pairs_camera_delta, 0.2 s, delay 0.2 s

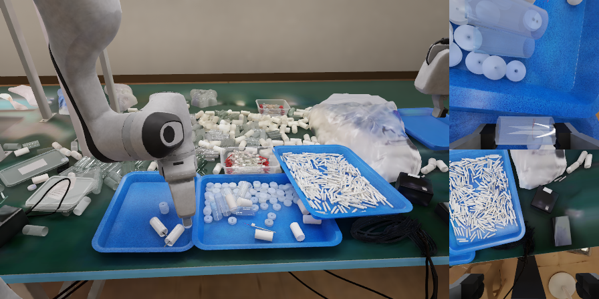R 445 -69 492, 0 87 49, 100 4 -7, 78. L -93 157 638, 12 97 19, 23 16 -96, 45. Camera 498, 0 -86 -52

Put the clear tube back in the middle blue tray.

L: position x=+23 y=-30 z=-25 rotation rx=+7.5 ry=+0.9 rz=+3.1 grip=-1
